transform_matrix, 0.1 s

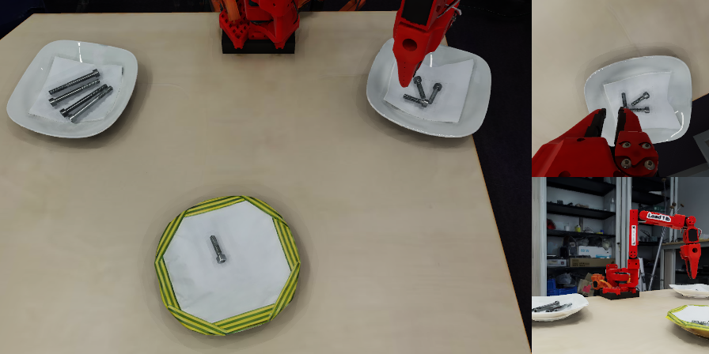R 109 178 71, 5 7 -100, -84 55 0, 13. Camera 460 10 457, -47 0 -88, 0 100 0
matrix: -0.543 -0.838 0.053 0.109 -0.835 0.545 0.075 0.178 -0.092 -0.004 -0.996 0.071; gripper: 0.013

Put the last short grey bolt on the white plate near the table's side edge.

matrix: -0.545 -0.837 0.055 0.113 -0.833 0.547 0.077 0.177 -0.094 -0.004 -0.996 0.073; gripper: 0.012
